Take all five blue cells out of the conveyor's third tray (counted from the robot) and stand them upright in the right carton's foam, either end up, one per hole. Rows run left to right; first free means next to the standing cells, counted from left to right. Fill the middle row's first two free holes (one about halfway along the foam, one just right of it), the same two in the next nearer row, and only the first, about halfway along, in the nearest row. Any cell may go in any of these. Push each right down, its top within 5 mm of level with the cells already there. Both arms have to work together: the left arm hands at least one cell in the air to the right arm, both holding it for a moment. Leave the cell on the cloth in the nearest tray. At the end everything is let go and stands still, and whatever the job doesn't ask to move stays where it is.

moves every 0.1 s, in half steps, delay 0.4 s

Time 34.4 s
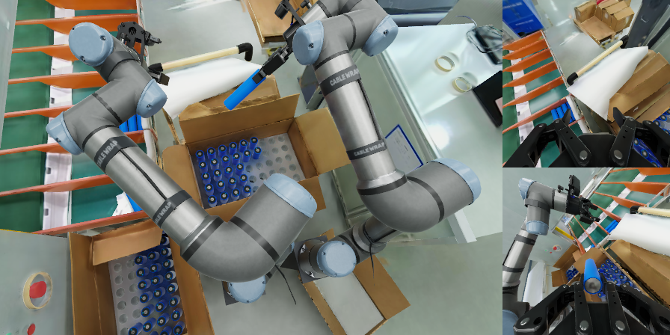C568 R518634370433565465520561577036 L431666391504588547597507478088

L360650506473472493500
L347680499469470492500
L340704490466466493500
L373668490473474493500
L369684482470472494500
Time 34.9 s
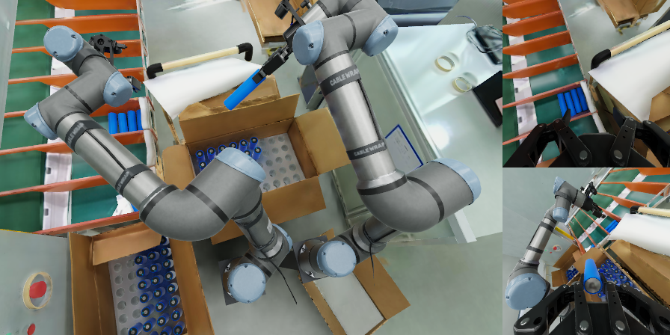C568 R518634370433565465520561577036 L403692395502595532600499496088

L380684476472472495500
L386682472472474495500
L403666472475476497500
L428630476480482496500
L454586481488488497500
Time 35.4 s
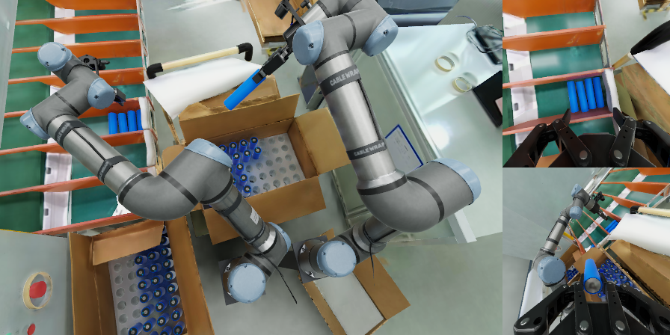C568 R518634370433565465520561577036 L383718394502599517599496511088

L472552489492492499500
L485528494
L493516497
L496508499
L499506497
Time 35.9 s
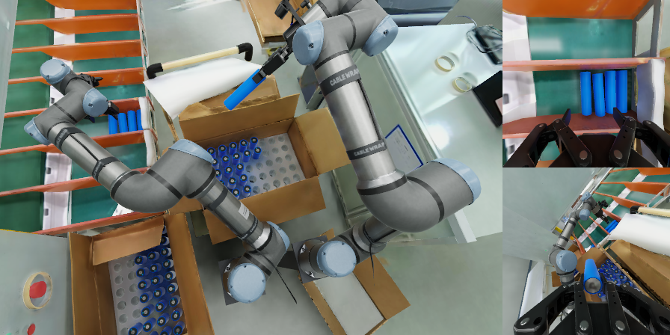C568 R518634370433565465520561577036 L371738390502600507598496521088

L499504497
L500504500
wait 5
R500506496
R498524484503498493490
R497550469508498486490
R498582450514496475490
R501614432520496467490
R507642419524498460490
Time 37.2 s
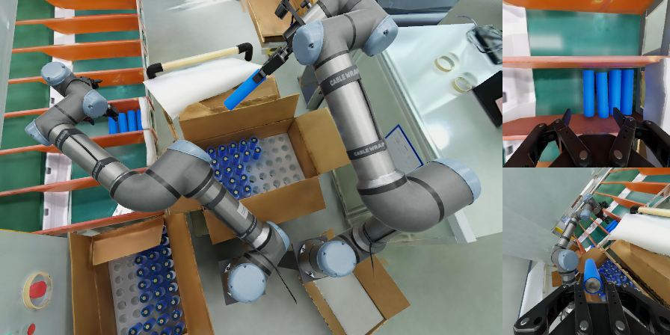C568 R518634370433566465520561577036 L370740390502600506597497523088

R517666410530500456490
R528682408536504454490
R539690408542506454490
R549692414548510457490
R558688424550512462490
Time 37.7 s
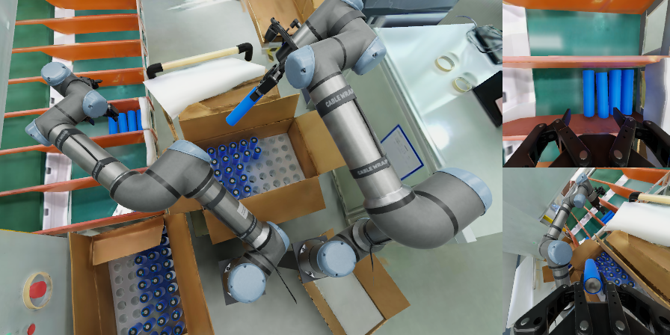C568 R518650361445578471527550582036 L370740390502600506597497523088

R563676435549514468490
R565660446547516474490
R562638458542514480490
R554612468536514486490
R541582478525510491490
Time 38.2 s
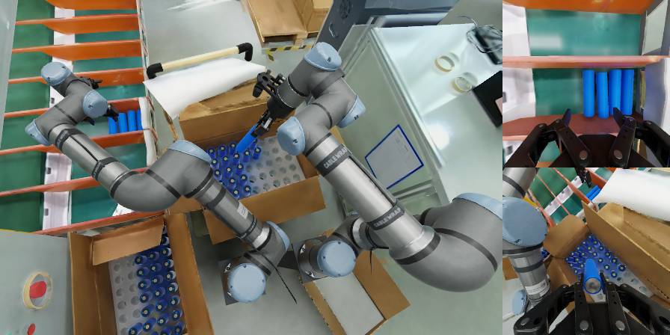C568 R525678348464593492539523589036 L370740390502600506597497523088

R527552487517506494490
R516530493510504497490
R508516497
R504508500
R503504499
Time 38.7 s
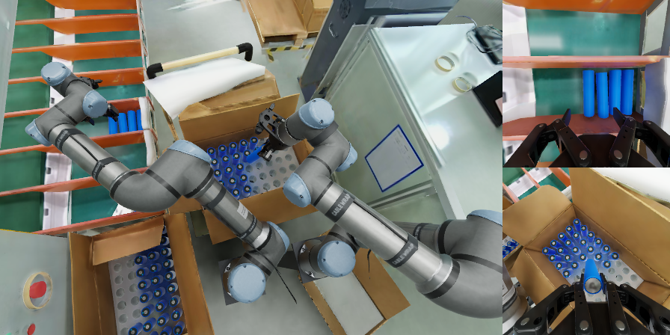C568 R533695342472595512546502589036 L370740390502600506597497523088

hold
hold
hold
hold
L483534510
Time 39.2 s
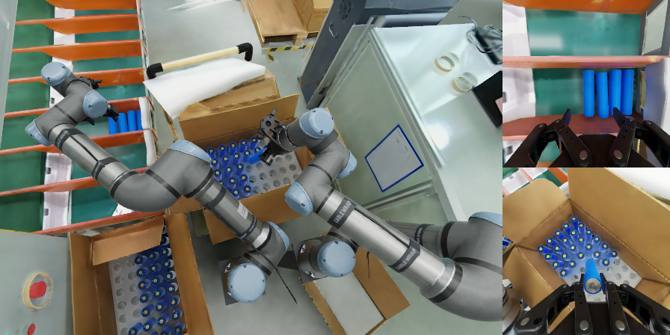C568 R534697342472595514547500588036 L370740390502600506597497523088

L456602530500502500500
L441638539
L448626533
L463592524
L478556513
L489530506
L493516501
L496510499
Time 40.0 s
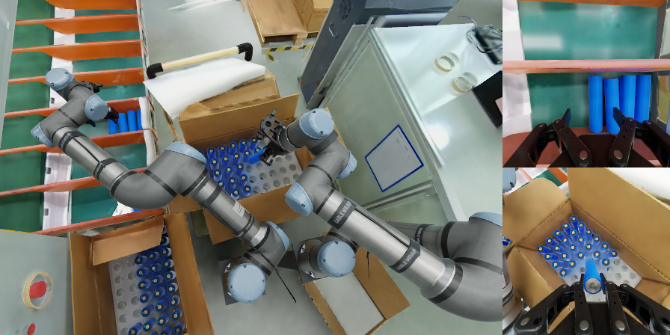C568 R534697342473595514547500588036 L364753394502600506598497522088

L498506499
L499506497
L498506499
L499506497
L499506497
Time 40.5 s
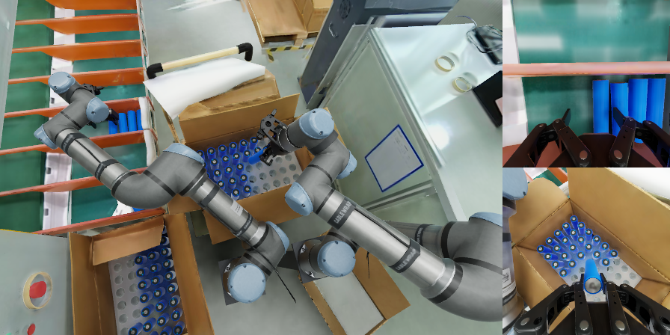C568 R534697342473595514547500588036 L363757395502600506598497522088

L499506497
L499504497
L498502499
L498502499
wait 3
L498504499
L499504497
hold
hold
R497526503
R494580504
R495632502
R499644497
R500616496
R502578494
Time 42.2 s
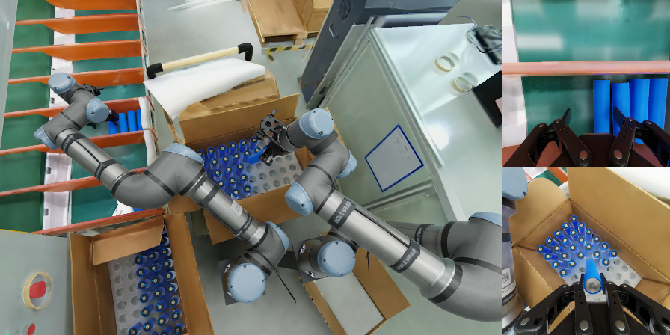C568 R533699342472595514547500588036 L363757395502600506598497522088

R501544496 L499496502
R501522498 L499496502
R501510498 L499496502
R500506500
hold
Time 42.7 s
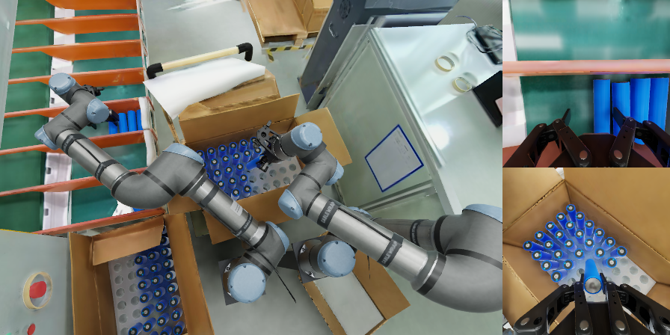C568 R533716342472595514547500588036 L363758395502600505598497522088

hold
hold
hold
hold
hold
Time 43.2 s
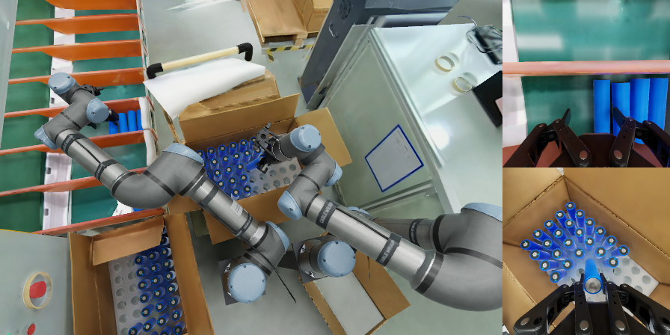C568 R533717342472595514547500588036 L363757395502600506598497522088

R500510500 L500512500
R500518500 L498520499
R500522500 L498518499
R500520500 L498518499
R503516499 L499512497
R503510497 L499508497
R503506497498500499490 L501506498
R503504499497500497490 L501506498
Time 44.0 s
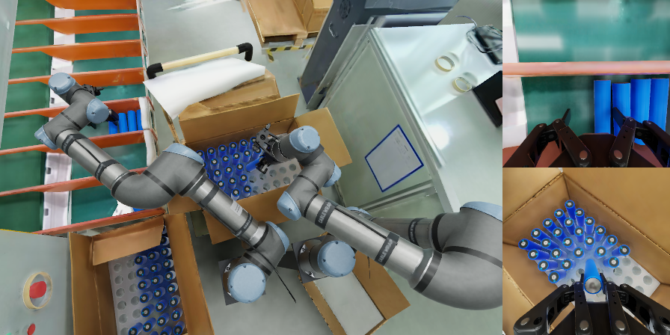C568 R533719342473595514547500588036 L362758395502600506598497522088

R497502503495500491490 L499506497
R491504505492500488490 L499504497
R484502509490500483490 L499504497
R481502510488500480490 L499504497
R480502512488500480490 L499504497
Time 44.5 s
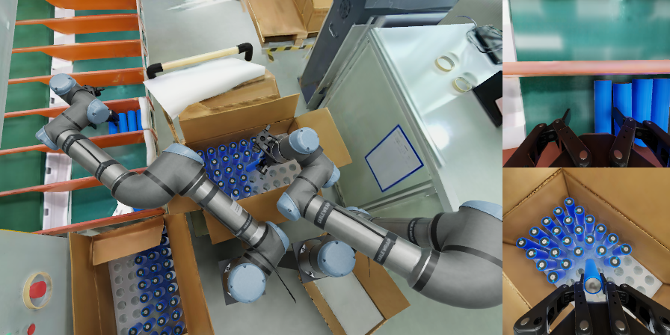C568 R533721341473595514547500588036 L362759395502600506598497522088

R481500510490500481490
R482502508491500484490
R484502509491500486490
R484502507493500486490
R486502507493500486490
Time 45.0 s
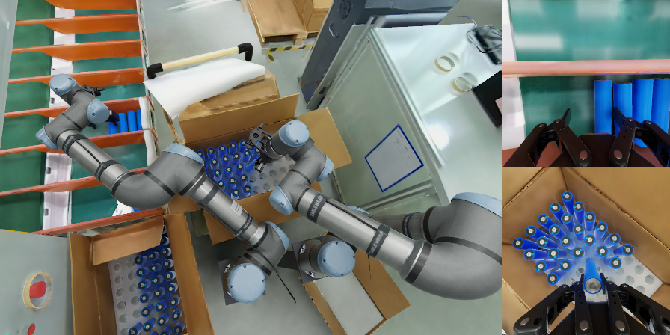C568 R531721343482598509547501588036 L362759395502600506598497522088

R486502507494500489490
R489502506494500489490
R490500504495500491490
R491500505497500492490
R492502503496500494490
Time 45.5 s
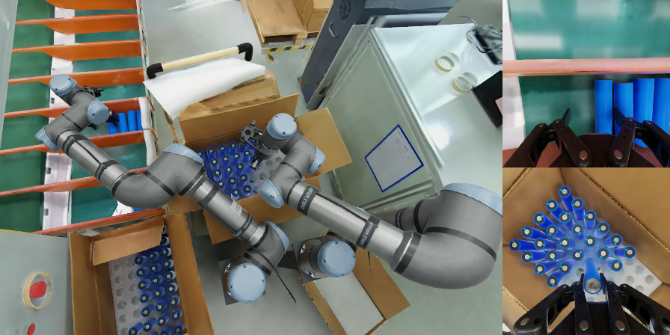C568 R529722344490599505547501588036 L362759394502600506598497522088

R492502503498500495490
R494504504
R494504504498500495490
R494504504
R494502504496500494490
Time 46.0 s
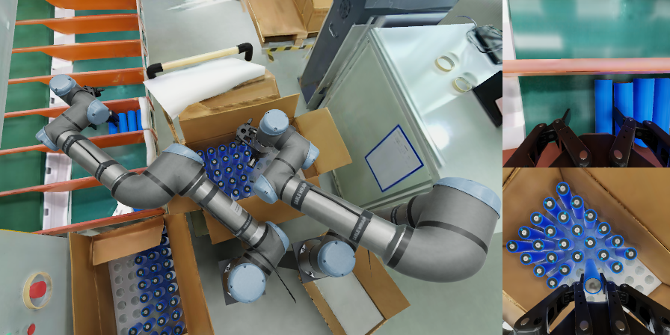C568 R528722344494600502547501588036 L362759394502600506598497522088

R494502504496500494490
R494502504496500494490
R494502504
R495504502
R495502502497500497490
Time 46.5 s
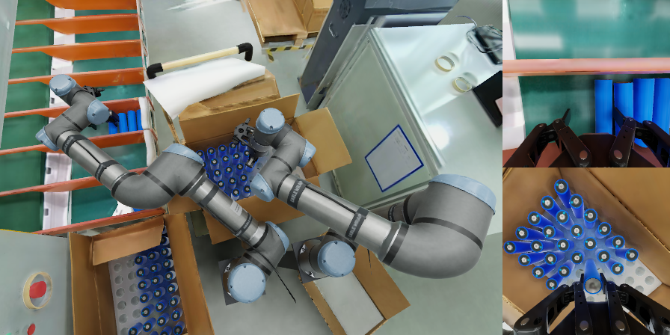C568 R527723345496600501547501588036 L362759394502600506598497522088

R495502502
R496500500
hold
hold
hold
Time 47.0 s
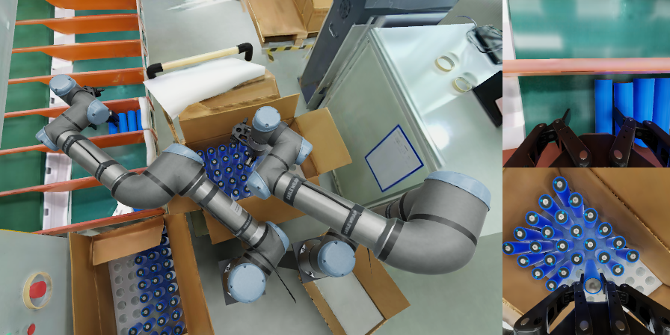C568 R526724345499600499547501588036 L362759394502600506598497522088

hold
R497528501
R497582501
R499610502
R503600499
R503572499
R503542499
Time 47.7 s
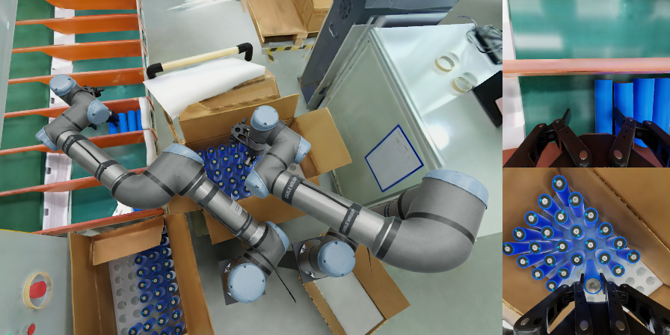C568 R526725346499600499547501588036 L362759394502600506598497522088

R503522499
R503510499
R503506499
hold
R503502499501500498515
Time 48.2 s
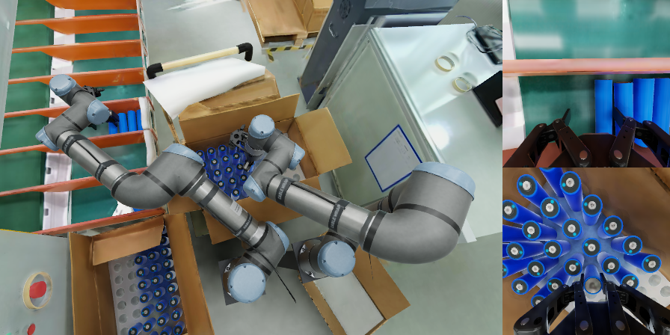C568 R525737346499600499547501588036 L362759394502600506598497522088

R503500499501500498515
R503488499501500498515
R503476499500500500515
R502462501500500500512
R499452502
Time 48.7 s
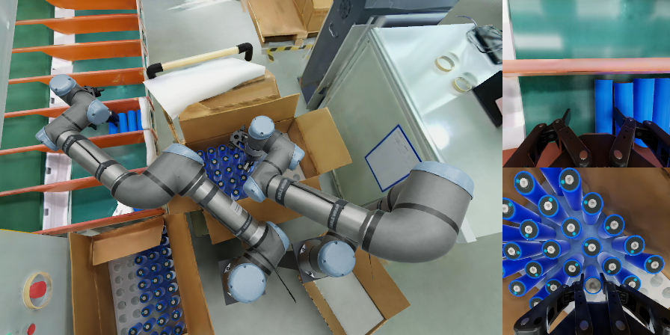C568 R525738345499600499547501588036 L362759394502600506598497522088

R501448503
R502446501
R502446501
R502446501
R502458501
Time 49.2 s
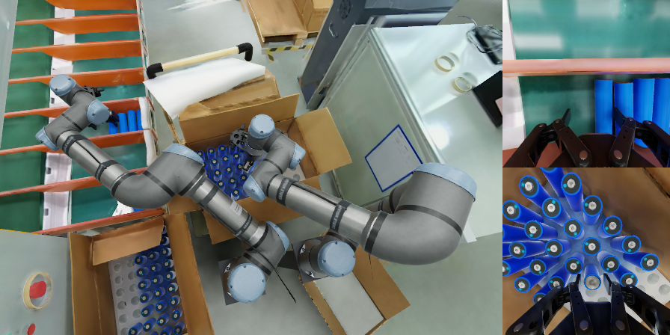C568 R526734345500600499547501588050 L362759394502600506598497522088

R502470501
R502482501
R502488501
R502494501
hold
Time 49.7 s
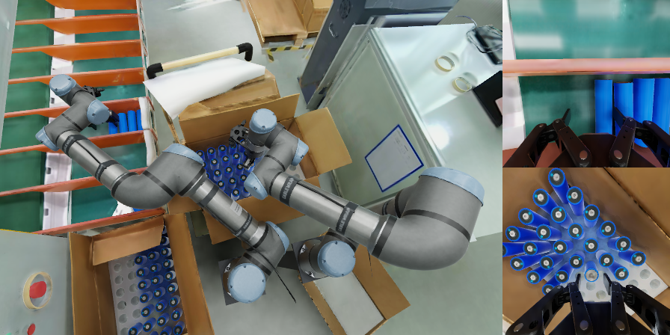C568 R526727345500600499547501588050 L362759394502600506598497522088

hold
hold
hold
L499500502500500500460
L499500502500500500460
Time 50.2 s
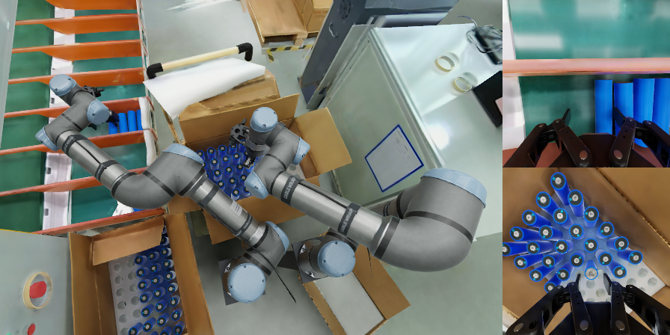C568 R526726345500600499547501588050 L362759394502600506598497522088

L499500502500500500460
L502500501
L500500500500500500460
L502500501500500500460
L500500500500500500460
L500500500500500500460
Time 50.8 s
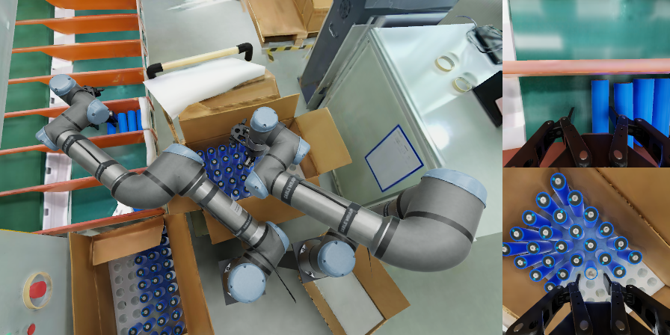C568 R526726345499600499547501588050 L362759395502600506598497522057

L500500500500500500465
L500500500500500500466
L500500500500500500466
hold
L498438499500500506490
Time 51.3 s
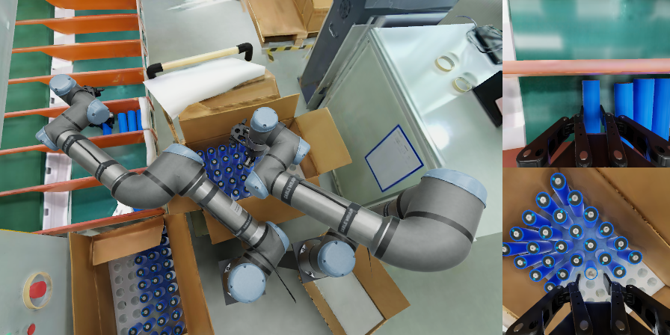C568 R526726345499600499547501588050 L362759395502600506598497522035

L499324497496500520490
L500264494494500526490
L501284496495500524490
L503342497497500518490
L503406497498500510490
L503450499
L500472500
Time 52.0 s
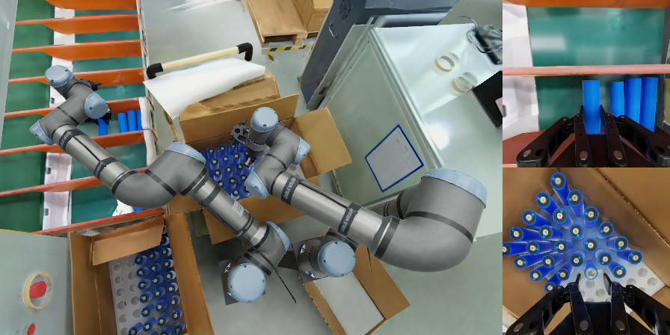C568 R526726345499600499547501588050 L362741394495600504598504522035

L500482500
L500486500
L500490500
L500490500
L500490500
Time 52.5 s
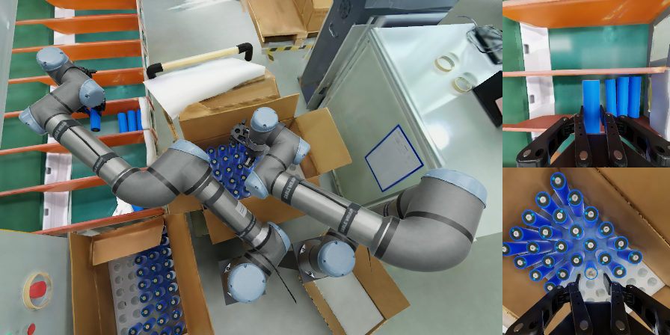C568 R526726345499600499547501588050 L362731394491600503597508522035

L500490500
L500490500
L500492500
L500492500
L500494500
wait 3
R497494503
